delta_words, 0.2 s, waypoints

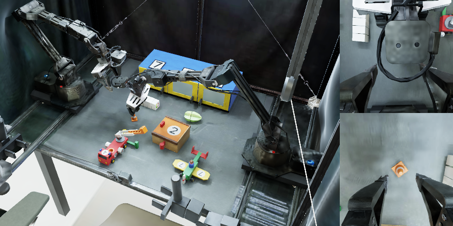R -152 1017 1118, -30 94 14, 40 -1 92, 42. L -231 907 1162, 38 91 -17, -40 0 -92, 67. Camera 1076, 0 68 73, 100 0 0

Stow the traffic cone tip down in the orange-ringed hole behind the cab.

R left 1 down 21 near 1 tipright 1 close 1 L tipaway 0
